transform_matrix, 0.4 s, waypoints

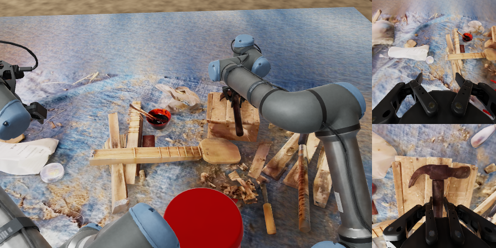R 773 -282 140, 0 0 -100, -10 -99 0, 32. L 371 428 430, 49 0 -87, 1 -100 0, 88. Camera -370 26 1049, 75 -5 -66, -7 -100 0
right matrix: 0.995 -0.102 -0.002 0.773 -0.102 -0.995 0.002 -0.282 -0.003 -0.002 -1.000 0.140; gripper: 0.032
left matrix: 0.874 0.011 0.486 0.371 0.010 -1.000 0.005 0.428 0.486 0.001 -0.874 0.430; gripper: 0.088

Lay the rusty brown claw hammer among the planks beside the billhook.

right matrix: 0.995 -0.103 0.000 0.773 -0.103 -0.995 0.003 -0.282 -0.001 -0.003 -1.000 0.142; gripper: 0.000
